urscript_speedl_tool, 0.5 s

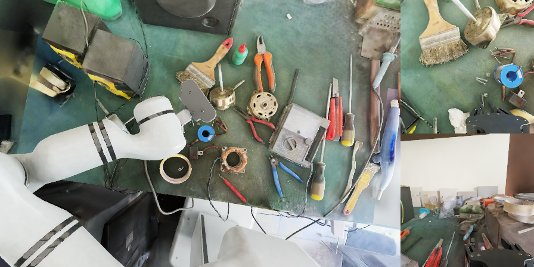R 599 544 1, 6 27 96, 100 0 -6, 64. L -60 655 32, 0 100 0, 56 1 -83, 18. Camera 692, 2 100 4, 100 -2 0

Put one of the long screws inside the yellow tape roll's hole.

speedl(in_tool([0.000, 0.000, 0.000, 0.00, 0.00, 0.00]), a=5) # right
rq_move(0) # right
speedl(in_tool([0.000, 0.000, 0.041, 0.00, 0.00, 0.00]), a=5) # left
rq_move(179) # left
